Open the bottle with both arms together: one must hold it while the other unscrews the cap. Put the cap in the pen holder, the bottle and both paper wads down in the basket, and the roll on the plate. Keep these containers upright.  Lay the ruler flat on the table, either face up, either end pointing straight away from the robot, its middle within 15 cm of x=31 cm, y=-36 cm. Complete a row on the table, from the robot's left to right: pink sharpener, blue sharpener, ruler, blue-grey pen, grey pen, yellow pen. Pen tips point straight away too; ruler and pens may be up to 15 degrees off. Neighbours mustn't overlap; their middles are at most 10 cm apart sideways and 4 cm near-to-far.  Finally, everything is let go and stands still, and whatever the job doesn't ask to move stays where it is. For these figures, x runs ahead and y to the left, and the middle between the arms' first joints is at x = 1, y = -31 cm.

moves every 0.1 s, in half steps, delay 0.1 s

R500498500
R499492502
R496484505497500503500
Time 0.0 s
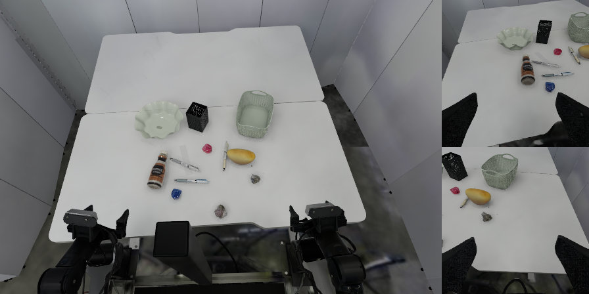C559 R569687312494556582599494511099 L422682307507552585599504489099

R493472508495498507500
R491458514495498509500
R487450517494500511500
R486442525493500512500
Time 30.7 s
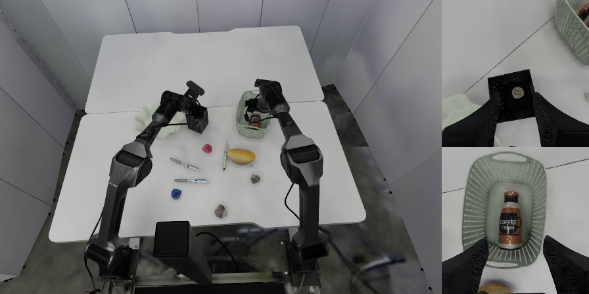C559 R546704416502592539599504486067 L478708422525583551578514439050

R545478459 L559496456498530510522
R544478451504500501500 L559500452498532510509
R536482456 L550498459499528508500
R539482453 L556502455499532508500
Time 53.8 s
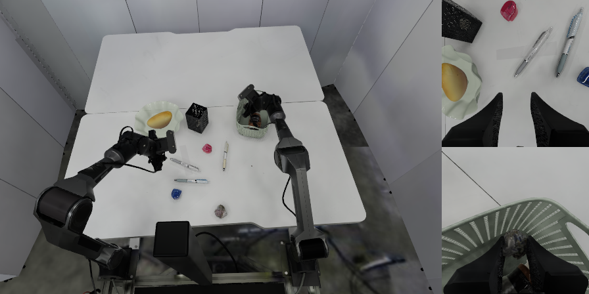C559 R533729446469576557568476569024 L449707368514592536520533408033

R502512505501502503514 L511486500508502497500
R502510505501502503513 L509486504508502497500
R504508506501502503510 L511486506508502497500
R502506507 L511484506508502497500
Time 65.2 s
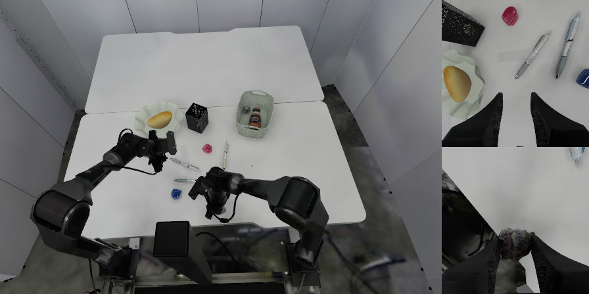C559 R501726323504600496547501588037 L450705368515591539519536409033

R501490498
R500492500
R500496500
hold
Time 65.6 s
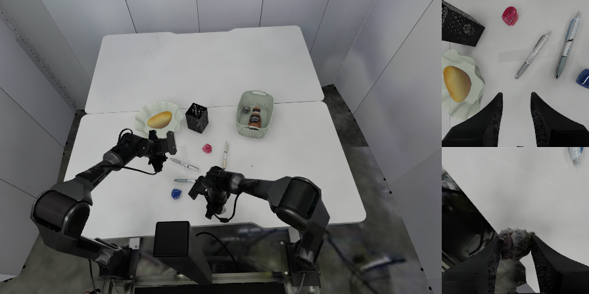C559 R502725323504600496547501588037 L450705368515591539519536409033

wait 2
L500488500
L500476500503500499500
L501448498
L499426497503500499500
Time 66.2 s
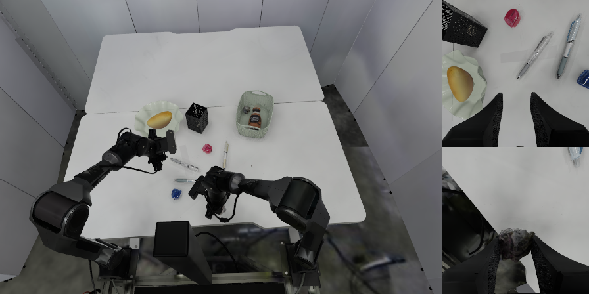C559 R502725323504600496547501588037 L450702369516590540519537409033

L498408495503500499500
L498398493504500500500
L499396491504500500500
L499396491503500499500
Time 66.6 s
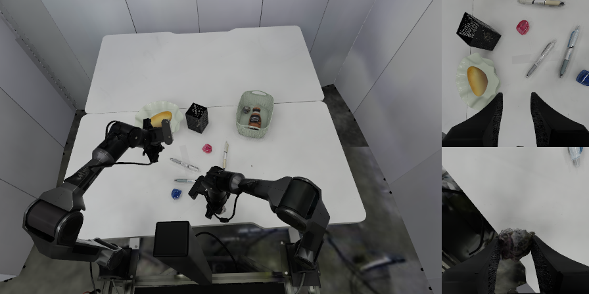C559 R502725323504600496547501588037 L450686369517588544520540411033

L505418491
L511442494495502502500
L527498495487504506500
L539546498479506509500
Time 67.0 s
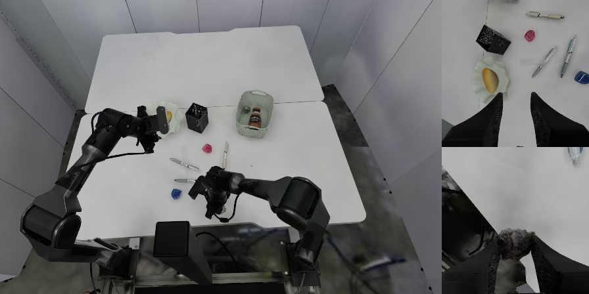C559 R502725323504600496547501588037 L452671369519587545519542411033

L532560501481504510500
L530572499481504510500
L531576497482504513500
L536588495481506512500
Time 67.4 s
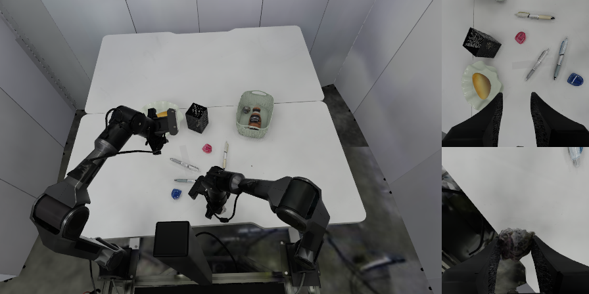C559 R502725323504600496547501588037 L457678369517591537515535408033

L535598492478506513500
L536600490480506514500
L537596488482506514500
L535596486482506514500
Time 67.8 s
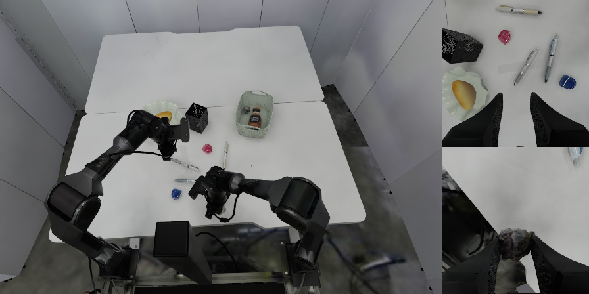C559 R502725323504600496547501588037 L463693367511596525509524403033

L533596481482506514500
L529596479482506514500
L527596474484508515500
L526596471483508517500
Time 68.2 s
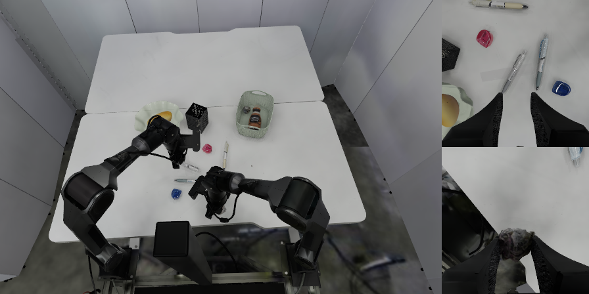C559 R502725323504600496547501588037 L468705364506598517504516401033

L525594469485508518500
L515568478489504513500
L510560478491504512500
L508558479491504512500
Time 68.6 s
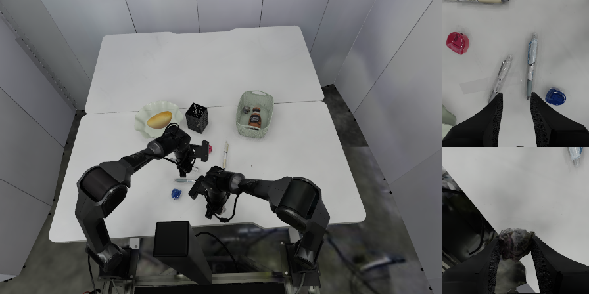C559 R502725323504600496547501588037 L471717360500600509499509400033

L509558478491504512500
L507554477492504510500
L503548480493504508500
L502540484493504508500
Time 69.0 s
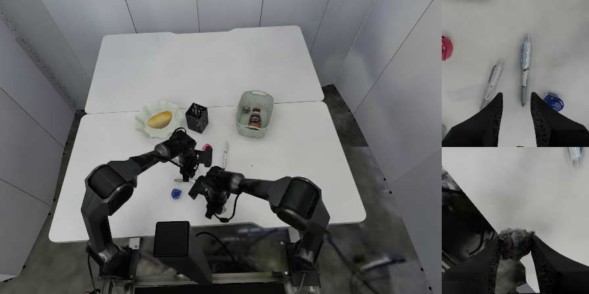C559 R502725323504600496547501588037 L473722358496600505497505400033

L501536485495504509500
L501532485495504507500
L501532485495502507500
L501532485495502507500
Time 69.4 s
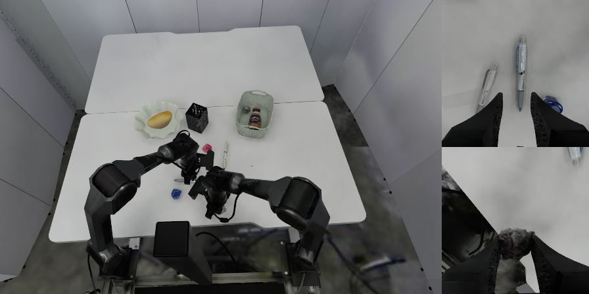C559 R502725323504600496547501588037 L473726356495600503496503400033

L501534485495502507500
L499528487495502507500
L497522490498502506500
L497518492
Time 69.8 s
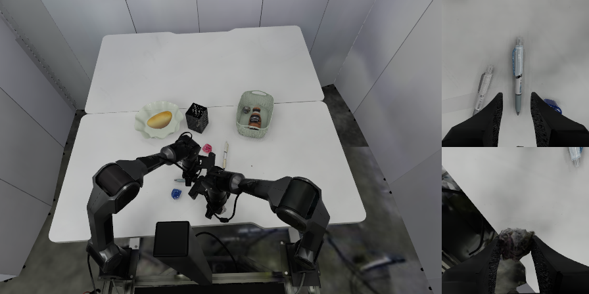C559 R502725323504600496547501588036 L474728355493600502495501400033

L497518492
L497516492
L497516492
L498514495
L499510497
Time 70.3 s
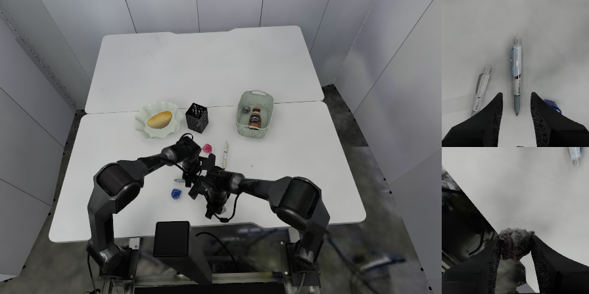C559 R502725323504600496547501588036 L474729355492600502495501400033

L499506497
L500502500
hold
hold
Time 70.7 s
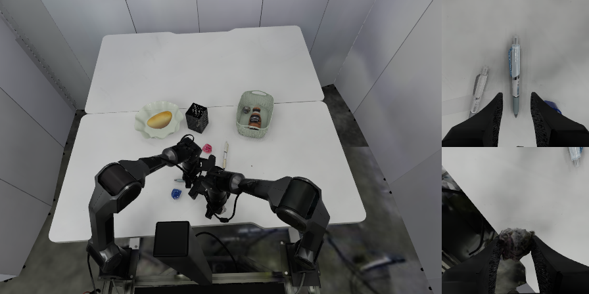C559 R502725323504600496547501588036 L473730354491600501494501400033

hold
R492496514501500503490
R485492528502500505490
R473486554505498510490
R477490545503498508490
R486498527
R493504508
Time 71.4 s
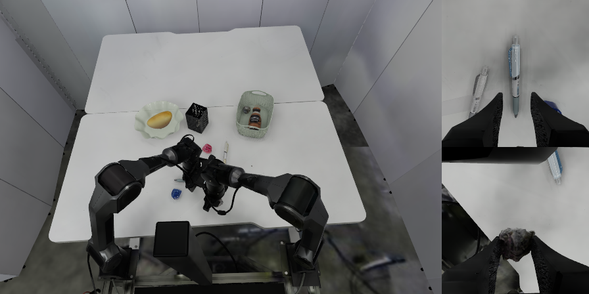C559 R498723330499600499547501588036 L473730354491600501494501400033

R495504502
R495504502
R495504502
R497502501
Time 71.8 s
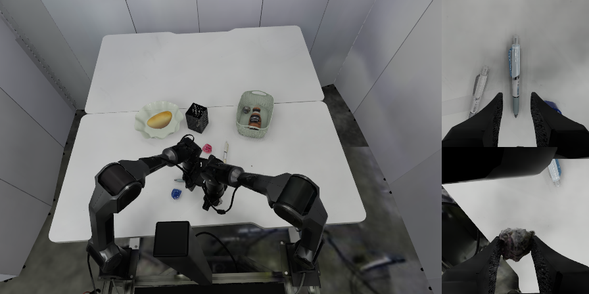C559 R498723330500600499546501589036 L473730354491600501494501400033

hold
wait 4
R509498493
R516496487
R536490473
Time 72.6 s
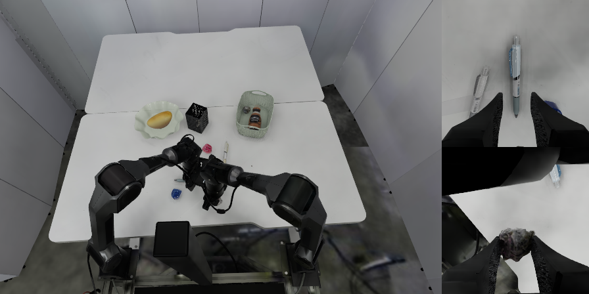C559 R498723330500600499546501589036 L474730354491600501494501400033

R551482462
R565476463
R572474468
R552482481
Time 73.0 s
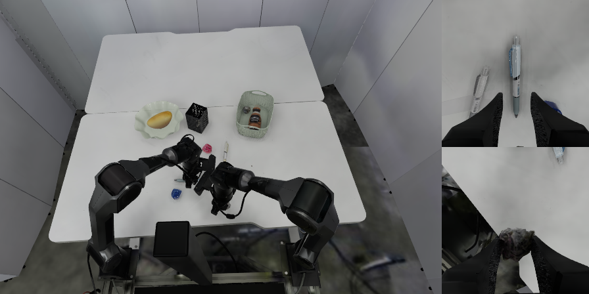C559 R509720324500600498546501589036 L474730354491600501494501400033

R554482499
R564478512
R564480512
R558480527504498501490
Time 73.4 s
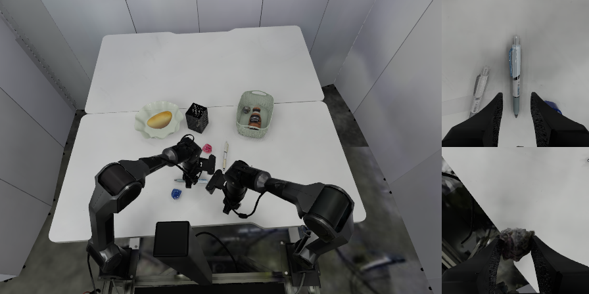C559 R518716326499600499547501588036 L474730354491600501494501400033

R554480544508496501490
R552478554510496502490
R544478564512494502490
R535476576516494504490
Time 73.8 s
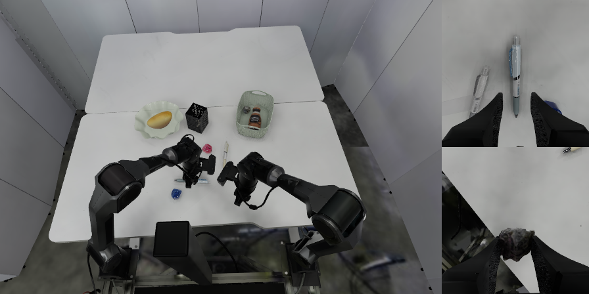C559 R524714332498600501546500589036 L474730354491600501494501400033

R530474584518494505490
R522482566514494503490
R515486568514494503490
R509488578516494504490
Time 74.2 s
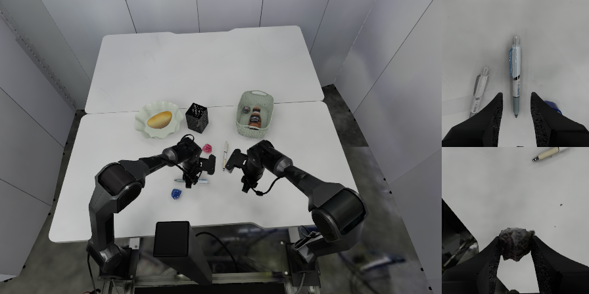C559 R529710343495600507545496589036 L474730354491600501494501400033

R507484593518494505490
R504486574516496504490
R502488574516496504490
R499486581516496504490
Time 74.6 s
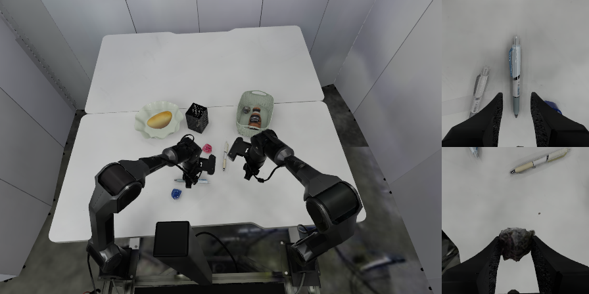C559 R531708355493599513543492590036 L474730354491600501494501400033

R499484594518496505490
R498488574515496506490
R498488574515496506490
R497486580515496506490
